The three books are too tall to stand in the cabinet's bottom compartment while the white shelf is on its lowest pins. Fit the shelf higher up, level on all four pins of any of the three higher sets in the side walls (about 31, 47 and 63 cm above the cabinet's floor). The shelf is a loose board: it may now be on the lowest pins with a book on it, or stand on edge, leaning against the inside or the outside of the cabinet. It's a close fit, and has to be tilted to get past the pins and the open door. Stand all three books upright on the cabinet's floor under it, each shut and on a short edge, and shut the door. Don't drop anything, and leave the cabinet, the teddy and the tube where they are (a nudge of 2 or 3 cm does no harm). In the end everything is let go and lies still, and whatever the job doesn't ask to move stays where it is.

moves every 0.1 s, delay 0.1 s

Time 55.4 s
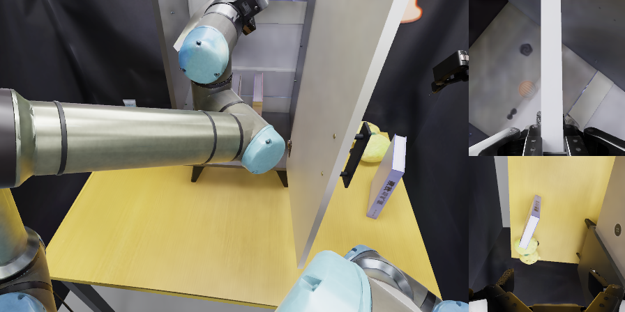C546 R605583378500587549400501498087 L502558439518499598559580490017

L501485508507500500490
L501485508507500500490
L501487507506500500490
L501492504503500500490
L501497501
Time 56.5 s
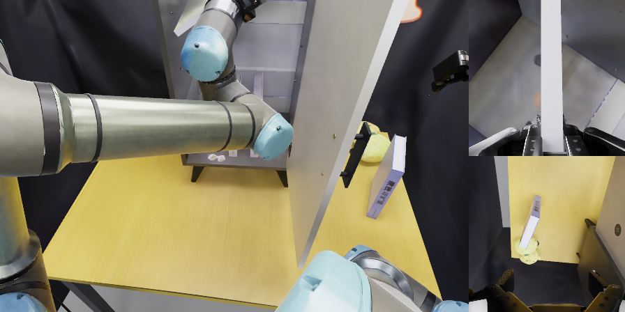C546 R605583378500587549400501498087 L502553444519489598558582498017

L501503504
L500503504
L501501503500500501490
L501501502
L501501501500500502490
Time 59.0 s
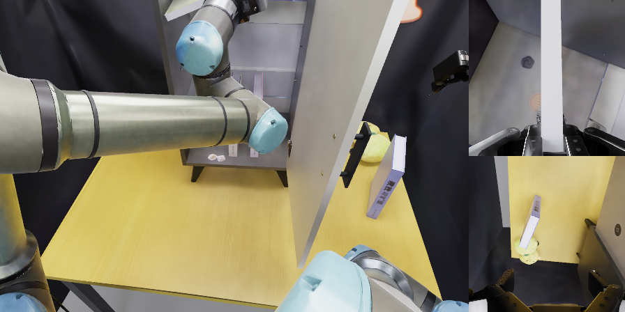C546 R605583378500587549400501498087 L502555446522492597536593499017

L502504500500500502490
L502504500
L502503500
L501504500500500501490
L501504500500500502490
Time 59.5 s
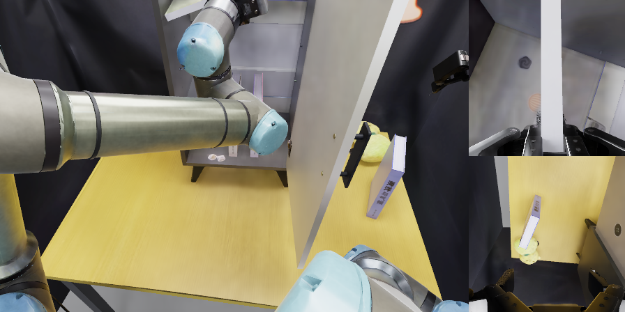C546 R605583378500587549400501498087 L503556446522493597535594499017

L501504500
L502503500500500502490
L502503500
L501502499
hold
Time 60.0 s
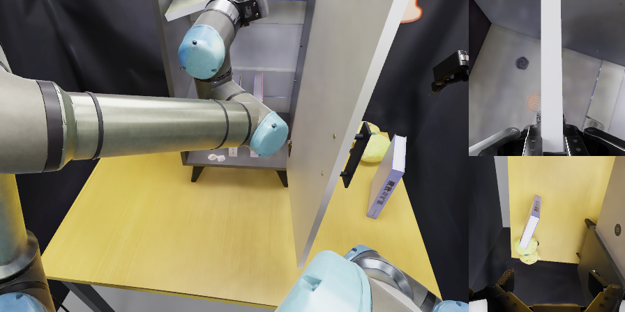C546 R605583378500587549400501498087 L503557446522493597532595499017

hold
hold
hold
L501505500500500504490
L502511500500500507490
L503513500500500507490
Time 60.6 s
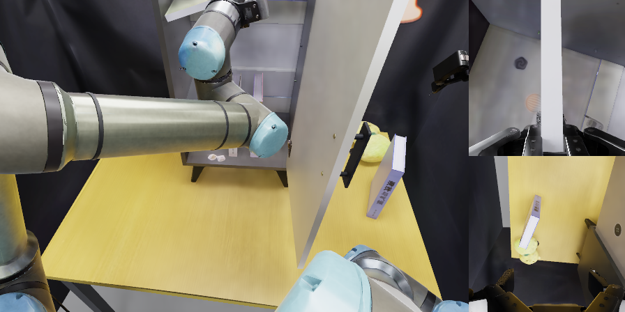C546 R605583378500587549400501498087 L503559446522494597529596499017

L503514500500500507490
L503514500501500507490
L502515500501500508490
L502513501500500507490
L501512501500500506490
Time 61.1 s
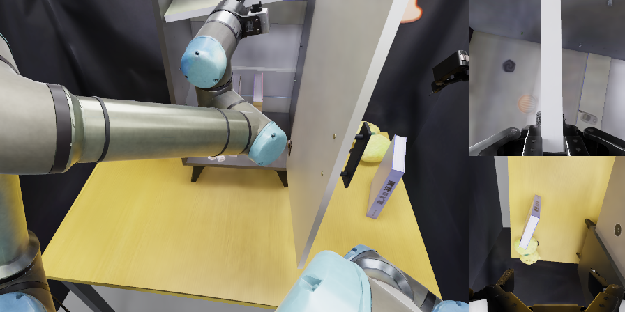C546 R605583378500587549400501498087 L504564446523496597518598500017

L501512501500500506490
L500511500500500505490
L500508500500500504490
L500507500500500503490
L500506501500500503490
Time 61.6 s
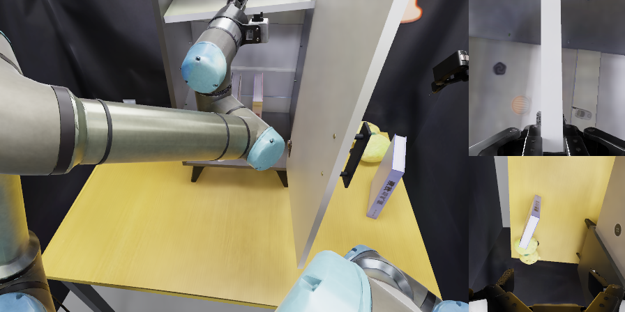C546 R605583378500587549400501498087 L504568446523498597511599500017

L501508501500500504490
L501508501500500504490
L501508501500500504490
L500507500
L500506500500500503490
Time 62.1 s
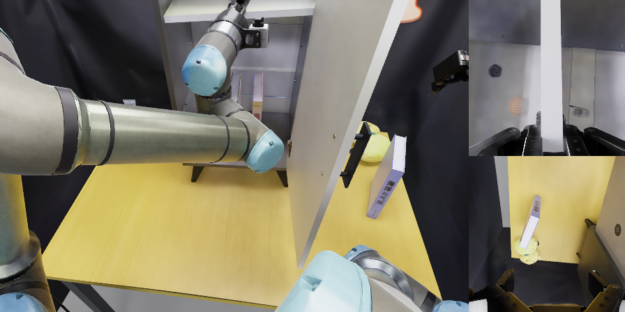C546 R605583378500587549400501498087 L504570446523499597506600500017

L500505500
L500504501
L500505501500500501490
L500505501500500502490
L500505501
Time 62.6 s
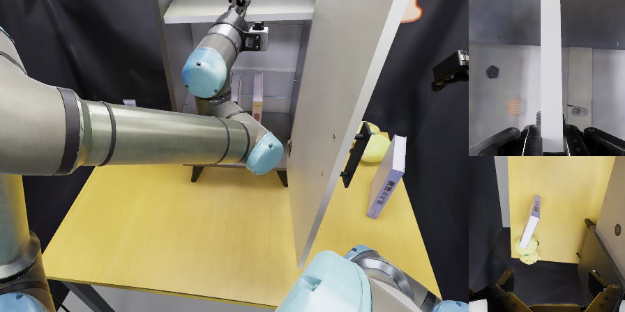C546 R605583378500587549400501498087 L504571446523499597504600500017

L500505501500500502490
L500505501
L500505500500500502490
L500505500
L500505500500500503490
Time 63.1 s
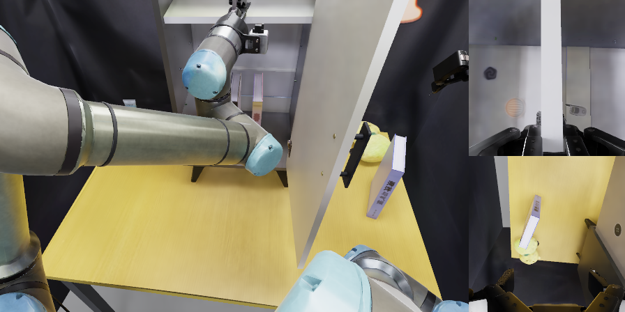C546 R605583378500587549400501498087 L504573446523499597502600500017

L500504501
L500505501
L500504501
L500503500
hold
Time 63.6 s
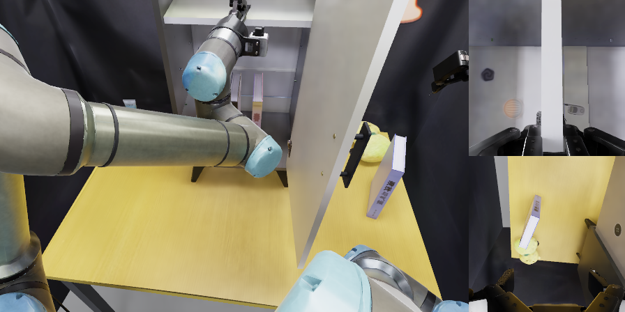C546 R605583378500587549400501498087 L504574446523500597500600500017

hold
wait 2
L500501501500500501540
L500501501500500501540
L500501501499500501540
L501502500499500500540
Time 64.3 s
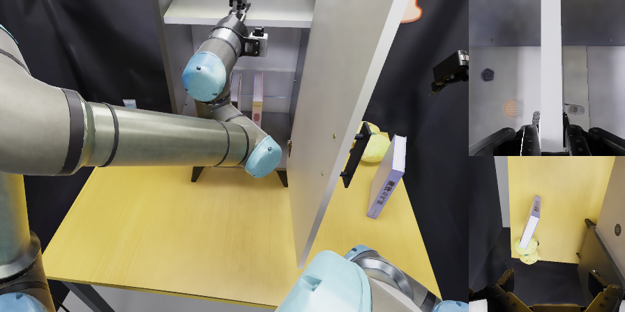C546 R605583378500587549400501498087 L504574446523500597499600500038

L500501500500500500532
L500500500500500500520
L500501500500500500507
hold
hold
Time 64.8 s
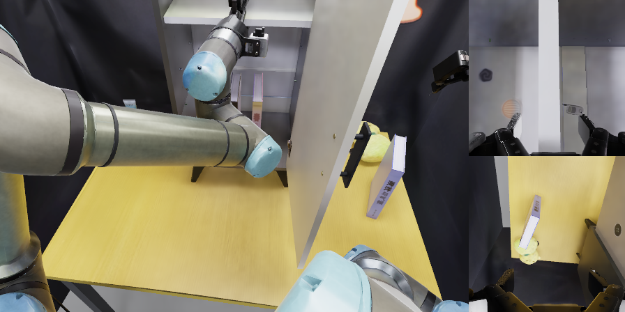C546 R605583378500587549400501498087 L504574446523500597500600500070

hold
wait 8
L502500497499501502500
L505499487498503506500
L510498473496505511500
L512499458494508516500
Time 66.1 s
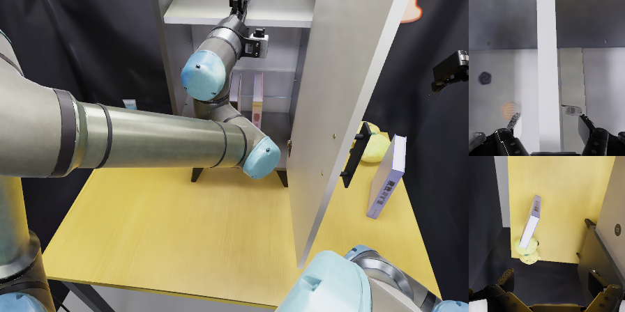C546 R605583378500587549400501498087 L506574442526504596493600498070

L511503446492510520500
L506509437492512523500
L500515432492514524500
L493522431492514525500
L487527433493514525500
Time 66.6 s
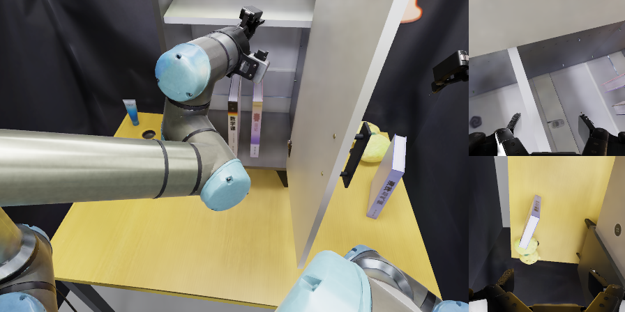C546 R605583378500587549400501498087 L508581411538531587454588489070

L483530440495513523500
L482530449496512520500
L484525461497509515500
L489516476498506510500
L495507490499502504500
